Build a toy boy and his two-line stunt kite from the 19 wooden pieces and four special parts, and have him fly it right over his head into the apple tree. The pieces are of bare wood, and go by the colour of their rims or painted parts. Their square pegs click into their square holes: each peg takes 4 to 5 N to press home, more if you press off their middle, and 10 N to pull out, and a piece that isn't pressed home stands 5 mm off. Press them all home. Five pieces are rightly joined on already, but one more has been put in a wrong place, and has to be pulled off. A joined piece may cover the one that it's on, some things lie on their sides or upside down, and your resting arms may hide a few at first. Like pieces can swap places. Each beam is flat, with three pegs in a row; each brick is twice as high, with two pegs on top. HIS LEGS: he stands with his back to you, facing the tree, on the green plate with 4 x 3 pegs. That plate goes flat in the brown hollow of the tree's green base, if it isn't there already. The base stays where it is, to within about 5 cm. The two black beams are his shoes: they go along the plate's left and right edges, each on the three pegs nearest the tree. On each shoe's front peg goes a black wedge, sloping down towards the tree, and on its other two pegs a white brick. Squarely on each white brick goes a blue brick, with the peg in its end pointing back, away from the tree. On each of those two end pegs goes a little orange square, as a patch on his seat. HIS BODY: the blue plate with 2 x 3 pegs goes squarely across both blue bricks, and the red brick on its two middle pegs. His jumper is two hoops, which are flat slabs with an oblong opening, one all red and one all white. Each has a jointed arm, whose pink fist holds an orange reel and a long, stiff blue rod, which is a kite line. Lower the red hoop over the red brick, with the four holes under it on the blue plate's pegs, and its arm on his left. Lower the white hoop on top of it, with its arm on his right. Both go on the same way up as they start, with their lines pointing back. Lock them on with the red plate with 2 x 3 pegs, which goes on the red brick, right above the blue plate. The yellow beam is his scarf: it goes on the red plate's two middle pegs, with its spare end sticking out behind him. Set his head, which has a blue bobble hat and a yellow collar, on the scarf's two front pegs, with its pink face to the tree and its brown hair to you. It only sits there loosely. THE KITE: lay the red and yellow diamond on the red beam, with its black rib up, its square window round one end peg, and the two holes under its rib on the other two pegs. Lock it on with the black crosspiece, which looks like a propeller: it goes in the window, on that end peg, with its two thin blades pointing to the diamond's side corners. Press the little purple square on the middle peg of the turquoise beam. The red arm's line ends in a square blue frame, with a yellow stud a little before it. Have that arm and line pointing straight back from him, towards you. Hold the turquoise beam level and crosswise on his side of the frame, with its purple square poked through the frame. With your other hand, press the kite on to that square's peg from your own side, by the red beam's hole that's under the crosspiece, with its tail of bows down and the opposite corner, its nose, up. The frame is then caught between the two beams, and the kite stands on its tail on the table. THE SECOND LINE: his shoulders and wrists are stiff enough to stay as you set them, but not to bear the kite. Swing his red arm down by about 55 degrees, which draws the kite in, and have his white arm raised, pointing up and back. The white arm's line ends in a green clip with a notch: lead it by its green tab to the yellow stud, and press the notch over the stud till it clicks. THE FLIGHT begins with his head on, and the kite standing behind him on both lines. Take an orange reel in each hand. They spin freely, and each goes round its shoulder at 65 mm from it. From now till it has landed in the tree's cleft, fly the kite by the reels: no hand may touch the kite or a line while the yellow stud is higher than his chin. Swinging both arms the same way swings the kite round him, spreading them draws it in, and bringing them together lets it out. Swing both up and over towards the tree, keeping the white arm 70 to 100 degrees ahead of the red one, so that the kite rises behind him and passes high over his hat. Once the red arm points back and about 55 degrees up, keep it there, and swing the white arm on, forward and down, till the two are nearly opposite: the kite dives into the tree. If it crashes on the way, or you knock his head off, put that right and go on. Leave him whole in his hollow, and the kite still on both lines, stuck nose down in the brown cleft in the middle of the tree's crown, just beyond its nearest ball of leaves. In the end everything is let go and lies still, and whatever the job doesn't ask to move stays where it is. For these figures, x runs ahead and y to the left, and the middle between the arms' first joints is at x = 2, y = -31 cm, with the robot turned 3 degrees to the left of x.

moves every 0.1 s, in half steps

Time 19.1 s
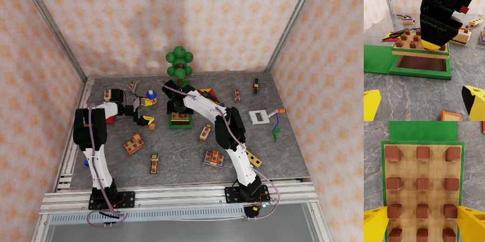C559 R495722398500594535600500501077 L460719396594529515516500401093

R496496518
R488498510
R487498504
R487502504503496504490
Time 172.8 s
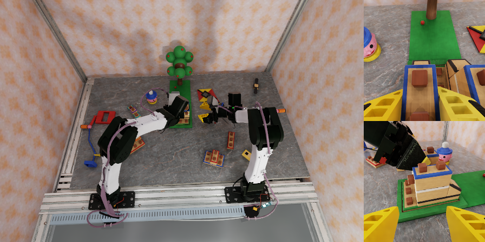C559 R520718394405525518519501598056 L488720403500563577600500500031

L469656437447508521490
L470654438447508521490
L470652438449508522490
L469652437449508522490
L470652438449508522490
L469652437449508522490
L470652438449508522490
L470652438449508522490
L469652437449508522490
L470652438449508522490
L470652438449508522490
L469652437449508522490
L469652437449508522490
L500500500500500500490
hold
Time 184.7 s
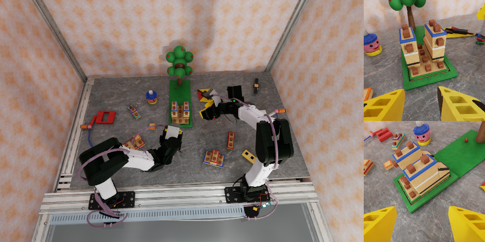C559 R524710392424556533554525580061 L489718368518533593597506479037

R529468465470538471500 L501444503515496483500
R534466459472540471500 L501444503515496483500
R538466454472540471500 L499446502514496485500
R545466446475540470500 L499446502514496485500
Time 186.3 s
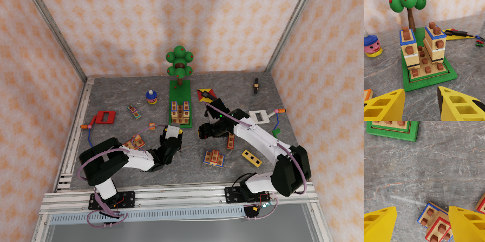C559 R528710357475594524596520522061 L489717369518532593598506479037

R526514439500542478500 L500450500512498486500
R532514436504548475500 L499450502512496486500
R536514424510552471500 L500456500511498487500
R542512425516554472500 L500472500509498491500
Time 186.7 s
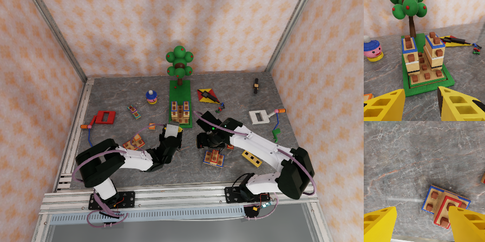C559 R526714345489596526599510505061 L489713369519528594598502479037

R556508436526558475500 L498484499507498495500
R561502450531556478500 L498486499504498496500
R556494472529546483500 L498488499
R555496485532540485500 L498488499
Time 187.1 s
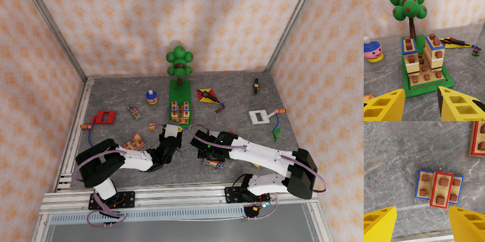C559 R529715335502594534599503486061 L489712369519527594598502480037

R555498489534536486500 L498488499
R549500491531528487500 L498490499
R544500502526520488500 L498488499
R538502512521516490500 L498488499
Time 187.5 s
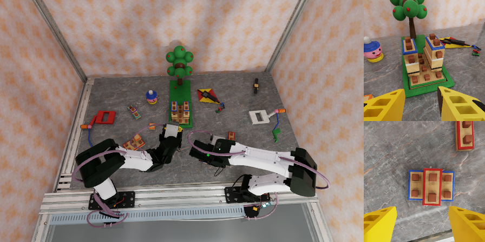C559 R532717333509591541597502475061 L489712369519527594598502480037

R534504512518510491500 L498488499
R528506512516506490500 L498488499
R522506513515504492500 L498488499
R519506516516502495500 L498490499
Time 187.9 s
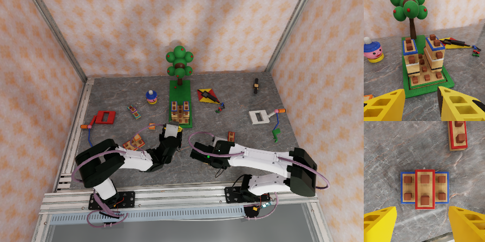C559 R534720332512590541596500472061 L489712369519527594598501480037

R516504517516502495500 L500492500
R514500516516502495500 L500496500
R513494515516502495500
R515492514514502494500
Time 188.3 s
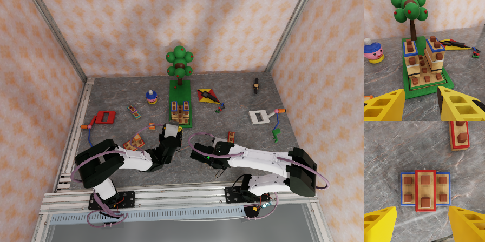C559 R534721333511590542596501472061 L489711369519526595598501480037

R516494512513502493500
R516494512513502493500
R516494512513502493500
R516494512513502493500
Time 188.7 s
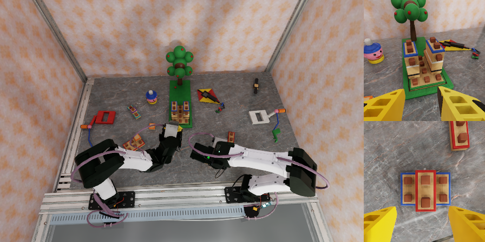C559 R534721333512590542596501472061 L489711369519526595598500480037

R516494512513502493500
R514494512513502493500
R512494508509500496500
R508494506506500496500
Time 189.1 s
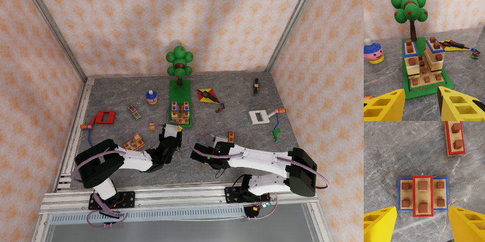C559 R536721334514588546596500471061 L489711369519525595598500480037

R505496503
R504496502
R504496500
R504496500
R504496500
R504496500
R504496500
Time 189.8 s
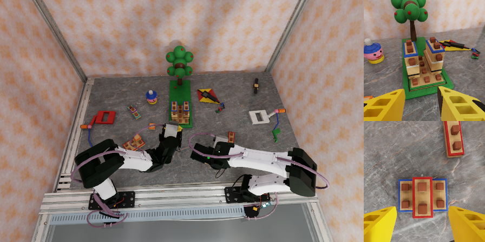C559 R536720335515587547596500471061 L489711369519525595598500480037

R503498499
R503498499
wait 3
L500498500
L502496501502500501500
L501496503504500500500
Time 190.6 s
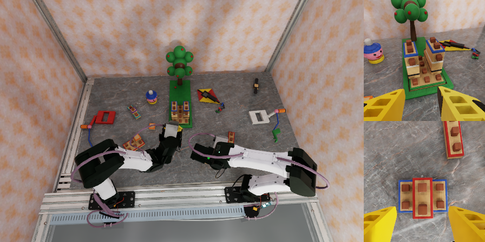C559 R536720335515587547596500471061 L489711369519525595598500480037

L501496503
hold
hold
hold
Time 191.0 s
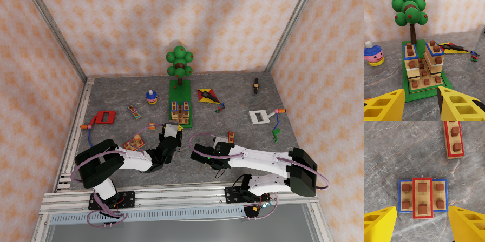C559 R536720335514587547596500471061 L489709369519523595598500480037

L500506500
L500506500
L500508500
L500508500
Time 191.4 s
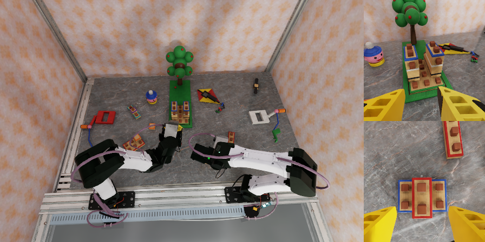C559 R536720335515587547596499471061 L489709369519523595598500480037

L500508500
L500508500
L500508500
L500508500
L500508500
L500508500
L500506500
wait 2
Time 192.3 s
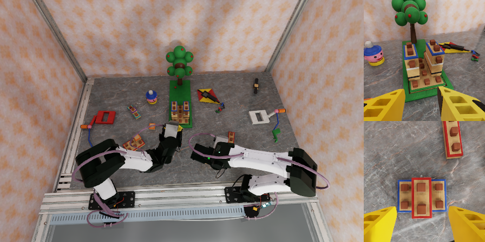C559 R536720335515587547596499471061 L489710369519523595598500480037

hold
R501514503
R501526507
R498536513
R488538519504498506500
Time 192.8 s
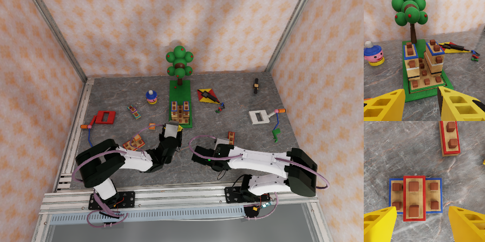C559 R539724334517587546596496472061 L489710369519523595598500480037

R483526521504498506500
R483526521504498506500
R482524522504500506500
R487530522
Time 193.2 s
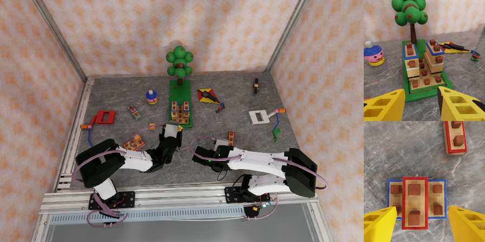C559 R538728335516587547596498472061 L489710369519523595598500480037

R486522520
R484518519
R485518517
R488522519
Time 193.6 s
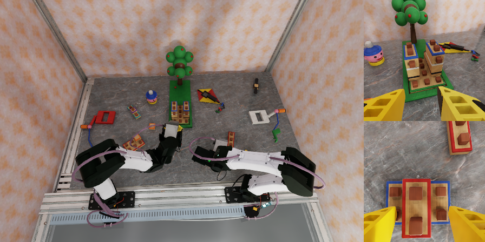C559 R538730336515587547596498472061 L489710369519523595598500480037

R491524518
R488522519
R488516516
R486510515
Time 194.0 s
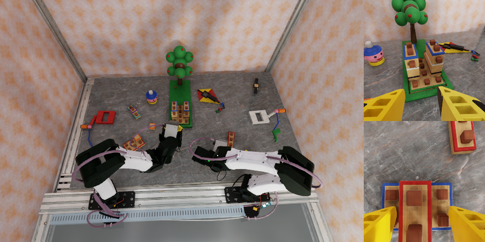C559 R538732336515587547596498472061 L489710369519523595598500480037

R489506513
R489506513
R492506512
R492508512
R492506512
R492506512
R492506512
R492506512
R492506512
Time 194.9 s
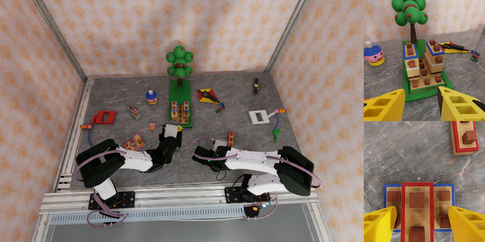C559 R538733337515587548596499472061 L489710369519523595598500480037

R491506509
R493504505
R494502504
hold
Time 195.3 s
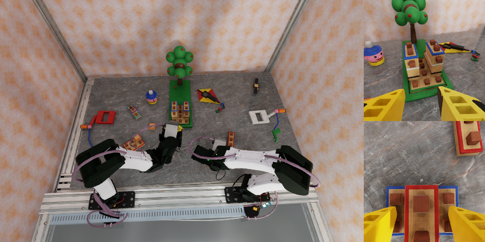C559 R537733338514587548596500472061 L489710369519523595598501480037

hold
hold
hold
R500500500500500500460
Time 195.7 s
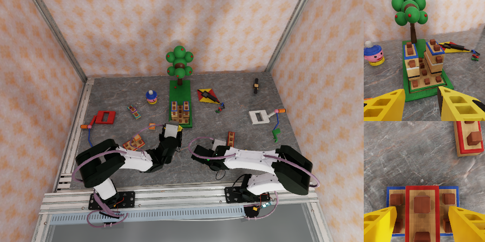C559 R537733338514586548596500472052 L489710369519523595598501480037

R500500500500500500460
R498500499500500500460
R498500499500500500471
R498500499500500500471
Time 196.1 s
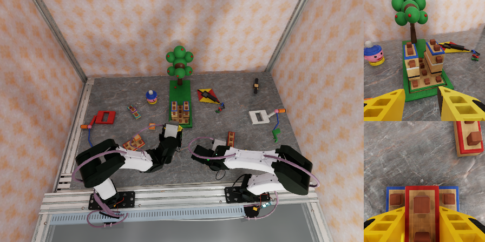C559 R537733338514586548596499472031 L489710369519523595598501480037

R498500499500500500471
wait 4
R492464507503498504490
R483428516505498507490
R476398535503494504490
R472382551503492499490
R486384560498488490490
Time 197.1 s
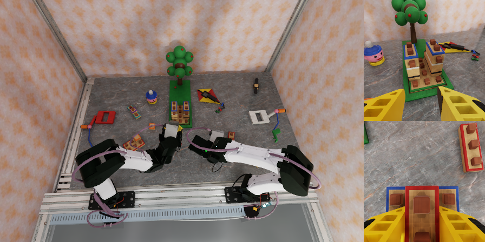C559 R531720345510585551596504473031 L489710369519523595598501480037

R496394558496484482490
R508398555494480477490
R511394555493478479490
R521388553493478479490
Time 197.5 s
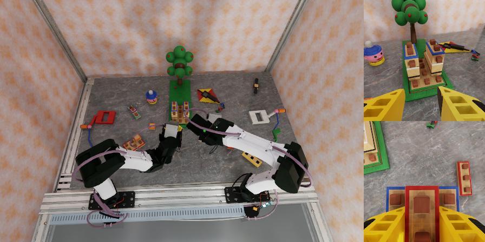C559 R530703357513584553598498478031 L489710369519523595598501480037

R526386551495478479490
R526394546494478481490
R524400546493476483490
R496428547492480489490
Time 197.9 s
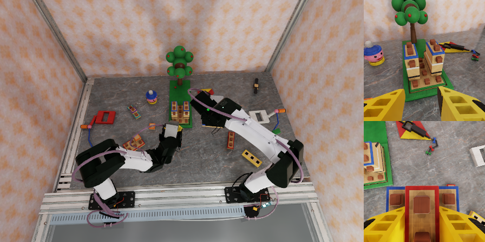C559 R532686368516583554598491485031 L489710369519523595598501480037

R472454547492482494490
R459476538492484498490
R452486539492486503490
R446486545495490506490
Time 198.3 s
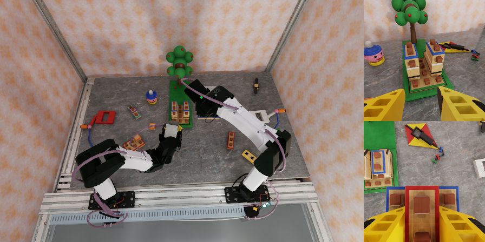C559 R525683376515584552599487492031 L489710369519523595598501480037

R442484549497492510490
R438490552498492513490
R438496552498492513490
R439496550498492513490
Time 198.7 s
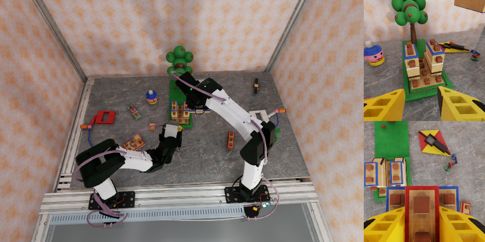C559 R515684385511585552599490495031 L489710369519523595598501480037

R438500552498492513490
R436504553500492513490
R439506550500494513490
R438510552500492513490
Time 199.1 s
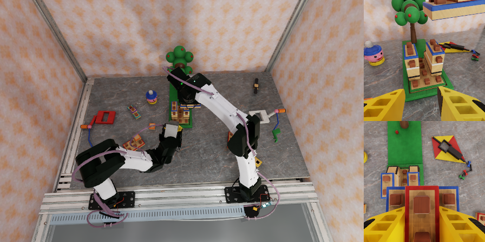C559 R505688394508585552600493497031 L489710369519523595598501480037

R437514554499492515490
R441514551500492513490
R450518542500492513490
R462520532499494511490
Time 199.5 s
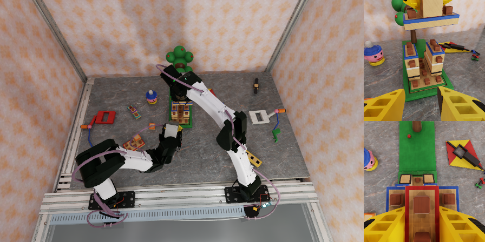C559 R497694401504586551600495500031 L489710369519523595598501480037

R471510523501494512490
R477502520504496513490
R483498516506496514490
R487504513505498512490
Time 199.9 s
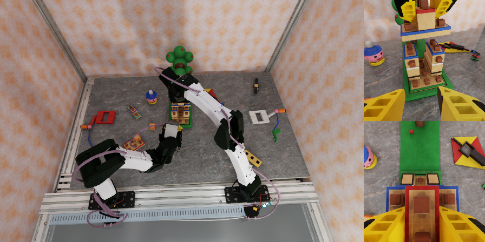C559 R495700402504587549600495501031 L489710369519523595598501480037

R490498511505498512490
R489484513506498514490
R489482513506498514490
R490480511507498513490
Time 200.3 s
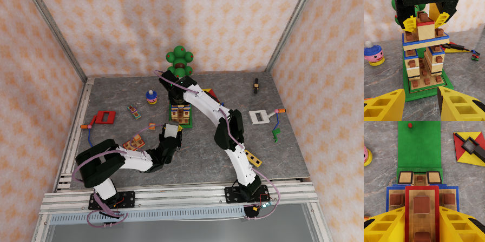C559 R495703402505588548600494501031 L489710369519523595598501480037

R491484509507498513490
R491482509507498513490
R491474509507498513490
R495472506505498512490
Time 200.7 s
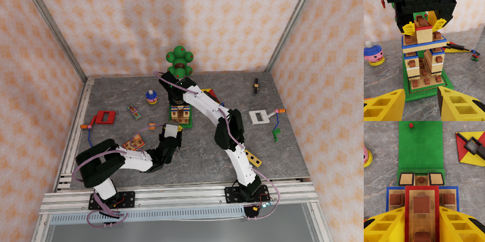C559 R495705403504587549600495501031 L489710369519523595598501480037

R496472503504498511490
R496472503504498511490
R496470503504498511490
R496470503504498511490
R496470503504498511490
R496472503504498511490
R496470503504498511490
R496472503504498509490
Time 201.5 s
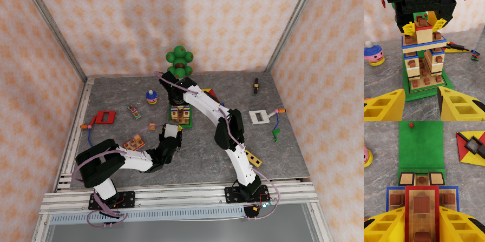C559 R495705403503588548600495501031 L489710369519523595598501480037

R496470503504498509490
R496470503504498509490
R496470503504498509490
R496470503504498509490
R496470503504498509490
R496472503505498507490
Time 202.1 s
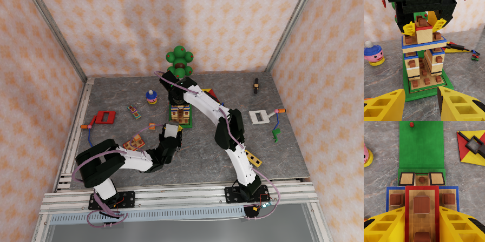C559 R495705403503588548600496501031 L489710369519523595598501480037

R496472503505498507490
R496474503506498505490
R496480503506500505490
R498484504504500504490
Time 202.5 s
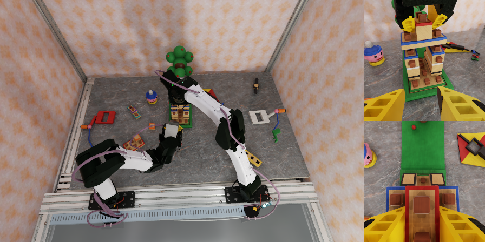C559 R494704403501587549600498502031 L489710369519523595598501480037

R498486504
R498486504
R498486504
R498486504
R498486504
R498486504
R498486504
R499486502
R499486502
R499486502
R498488504
R498488504
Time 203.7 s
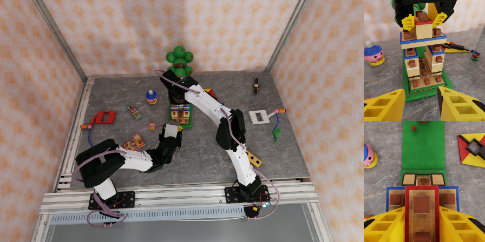C559 R494703403500587549600498502031 L489710369519523595598501480037

R499492502
R499492502
R499492502
R499494502
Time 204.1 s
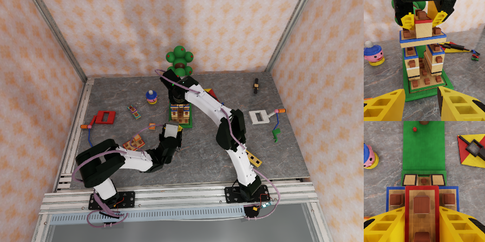C559 R494702403500587549600499502031 L489710369519523595598501480037

R499496502
R499496502
R500502500
R503512499
R505518498
R504512502
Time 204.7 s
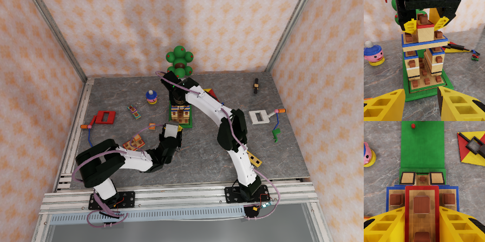C559 R495705402501587549600498502031 L489710369519523595598501480037

R499502506
R496496507504500504490
R496496503
hold
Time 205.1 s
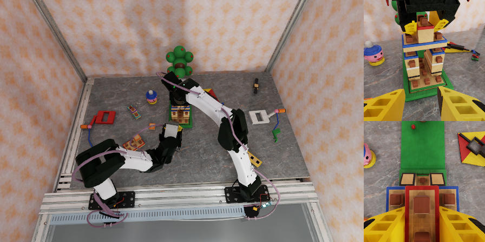C559 R495705403500587550600499502031 L489710369519523595598501480037

hold
hold
hold
hold
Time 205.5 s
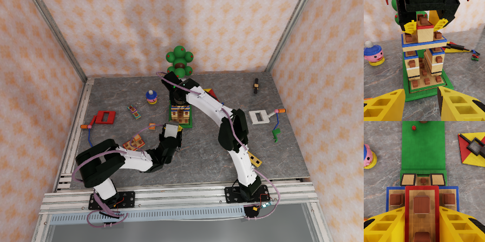C559 R495705403499586550600500502031 L489710369519524595598501480037

hold
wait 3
R500504500
R500506500
R500510500
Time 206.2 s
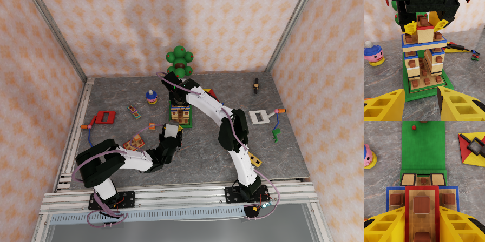C559 R495705403499586550600500502031 L489710369519524595598501480037

R500510500500502500490
R499508502
R500510500
R500508500
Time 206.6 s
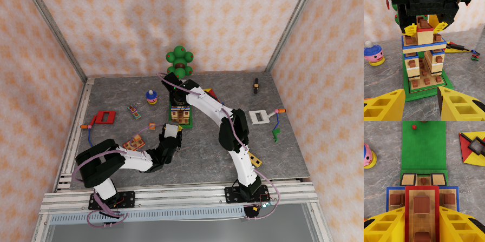C559 R495706403499586550600500502031 L489710369519524595598501480037

R502508501
R502508501
R502508501
R502508501
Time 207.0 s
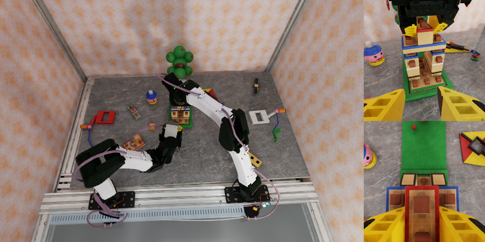C559 R495706403499586551600500502031 L489710369519524595598501480037

R502506501
R502506501
R502506501
R502506501
R502506501
R502506501
R502506501
R502506501
R500506500
R500504500
R500508500
R500512500
R500514500498504499490
R500514500
R500542500493504496490
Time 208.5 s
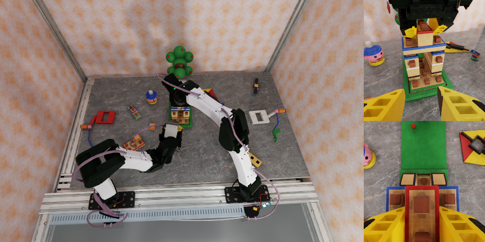C559 R495707403499586550600501501031 L489710369519524595598501480037

R501572498486504493490
R504582497484502492490
R504610496479502489490
R506640492472504488490
R509652491469504487490
R509650491469504487490
R509648491470504488490
R509648491470504488490
R509648491470504488490
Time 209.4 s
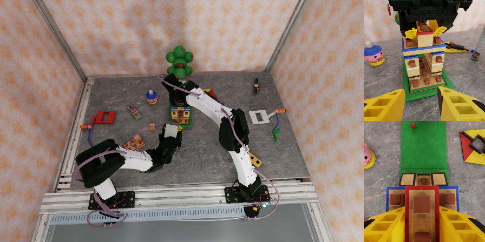C559 R495707403499586550600501501031 L489710369519524595598501480037

R509646491470504488490
R509646491471504486490
R509646491471504486490
R509646491470504488490
R509646491470502488490
R509646491470502488490
R509646491470504488490
R509644491471504486490
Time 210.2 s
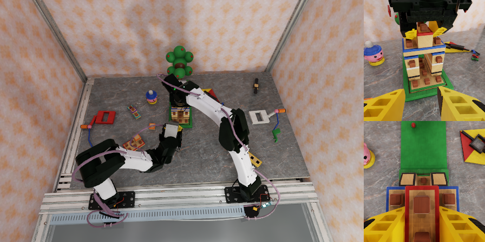C559 R495708403499586550600501501031 L489710369519524595598501480037

R509644491471504486490
R500500500500500500490
hold
R500508500
R500514500
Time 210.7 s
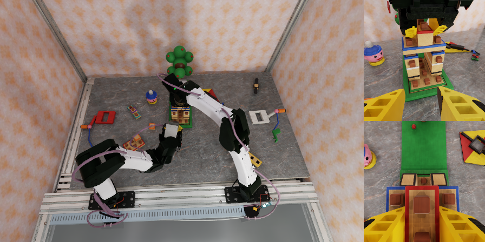C559 R495707403498586551600501501031 L489710369519524595598501480037

R500514500
R499518502
R499520502497500496490
R499522502
R499526502496500494490
R501556503490500493490
R501586503487502491490
R502614505481502488490
R503616504480502490490
R504644502475502488490
R505642503475502488490
R504640502475502488490
R506670501471502486490
R506670501471502486490
R507668499471502486490
